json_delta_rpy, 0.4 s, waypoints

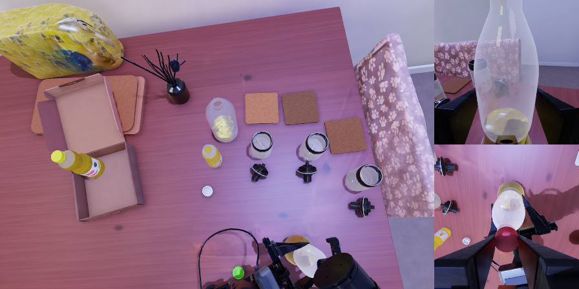R 193 -144 256, 15 12 -98, -98 -15 -16, 28. L 208 -140 138, 46 -89 -2, -89 -45 -11, 65. Camera 298 -5 851, 25 12 -96, 1 -99 -12

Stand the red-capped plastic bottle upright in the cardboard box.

{"right": {"position": {"x": 2.0, "y": 1.0, "z": -11.6}, "rotation": {"roll": -0.3, "pitch": 2.2, "yaw": -1.6}, "grip": 0.00}, "left": {"position": {"x": 0.1, "y": 0.2, "z": 0.1}, "rotation": {"roll": 0.0, "pitch": 0.1, "yaw": 0.0}, "grip": 0.27}}
